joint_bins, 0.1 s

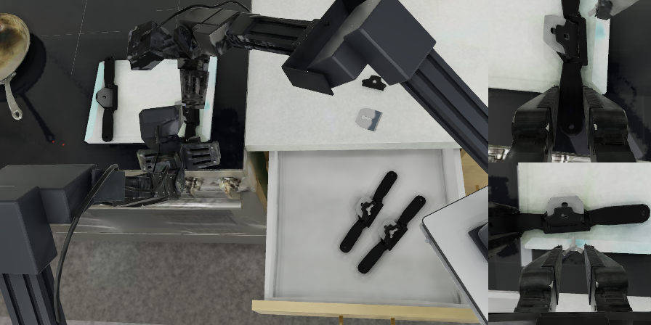R joints 28 55 -29 13 50 -46, 505 9 73, 11 27 -96, 90 -43 -2, 23. L joints -30 46 25 -13 -30 9, 446 65 28, 68 -27 -68, -37 -93 0, 24. Camera 2 3 850, 39 -2 -92, -42 -90 -16

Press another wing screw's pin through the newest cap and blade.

128 129 127 128 129 128 74 128 128 128 128 128 128 48
